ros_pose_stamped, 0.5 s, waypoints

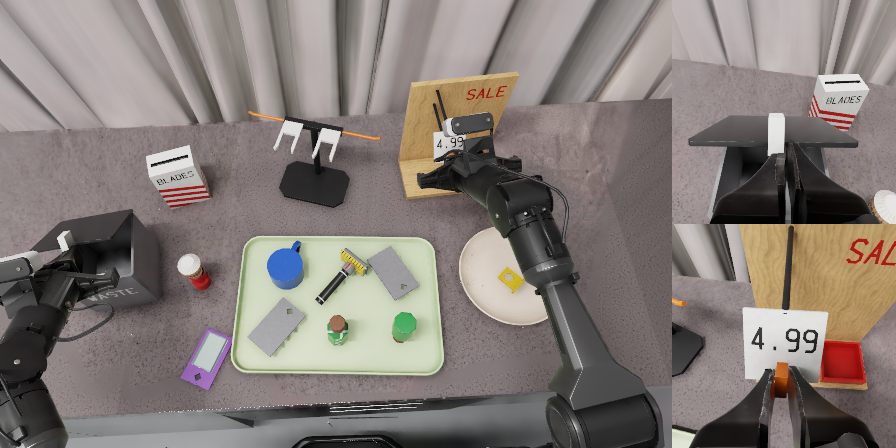R 464 -206 199, 75 13 -65, 17 -99 0, 9. L 310 388 207, 88 10 -46, 13 -99 4, 0. Camera 17 -8 848, 46 0 -89, -3 -100 -2
right_pose: {position: {x: 0.4641, y: -0.2055, z: 0.1990}, orientation: {x: -0.905, y: -0.077, z: -0.416, w: 0.034}}
right_gripper: {position: 0.0092}
left_pose: {position: {x: 0.3101, y: 0.3882, z: 0.2074}, orientation: {x: -0.851, y: -0.067, z: -0.521, w: 0.019}}
left_gripper: {position: 0.0000}

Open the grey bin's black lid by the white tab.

right_pose: {position: {x: 0.4574, y: -0.2032, z: 0.2216}, orientation: {x: -0.904, y: -0.088, z: -0.416, w: 0.033}}
right_gripper: {position: 0.0077}
left_pose: {position: {x: 0.3600, y: 0.4069, z: 0.2496}, orientation: {x: -0.851, y: -0.077, z: -0.518, w: 0.048}}
